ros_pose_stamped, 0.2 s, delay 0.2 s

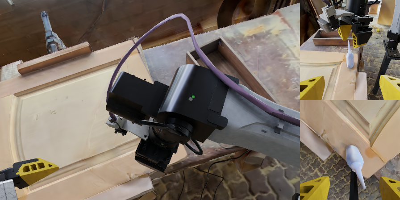R 250 -153 221, 15 16 -98, 74 -67 1, 56. L 216 38 290, 16 -96 -23, -99 -16 0, 63. Camera 102 -116 703, 46 -11 -88, -33 -94 -6
right_pose: {position: {x: 0.2498, y: -0.1533, z: 0.2211}, orientation: {x: -0.909, y: -0.402, z: -0.101, w: 0.042}}
right_gripper: {position: 0.0558}
left_pose: {position: {x: 0.2163, y: 0.0376, z: 0.2905}, orientation: {x: 0.598, y: -0.508, z: 0.473, w: 0.401}}
left_gripper: {position: 0.0632}

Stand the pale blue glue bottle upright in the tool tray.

right_pose: {position: {x: 0.2534, y: -0.1584, z: 0.2009}, orientation: {x: -0.911, y: -0.403, z: -0.067, w: 0.054}}
right_gripper: {position: 0.0382}
left_pose: {position: {x: 0.2162, y: 0.0376, z: 0.2904}, orientation: {x: 0.598, y: -0.508, z: 0.473, w: 0.401}}
left_gripper: {position: 0.0644}
